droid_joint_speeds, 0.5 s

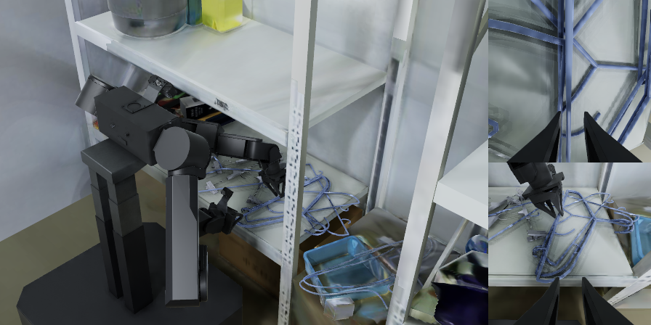R joints 40 35 34 -134 -7 -46 14, 194 -213 112, 91 2 -41, 2 -100 0, 23. L joints 49 12 -68 60 72 52 -62, 441 -172 37, 2 -34 -94, -10 -94 33, 24. Camera -833 -1286 1410, 57 57 -59, 71 -70 0

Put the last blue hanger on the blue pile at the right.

[0.00, 0.00, 0.00, 0.00, 0.00, 0.00, 0.00, 0.76, 0.06, -0.27, -0.05, 0.51, -0.01, 0.23, -0.19, 0.76]
